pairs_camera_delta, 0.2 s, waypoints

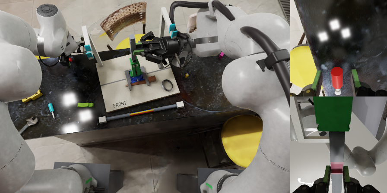R -35 -175 754, -92 17 -34, 29 91 -31, 19. L -383 -186 1017, -14 32 94, 4 95 -32, 45. Camera 917, -1 -32 -95

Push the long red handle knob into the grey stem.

R: position x=+0 y=+0 z=+3 rotation rx=+0.0 ry=+0.8 rz=+0.1 grip=-19 | L: grip=-40
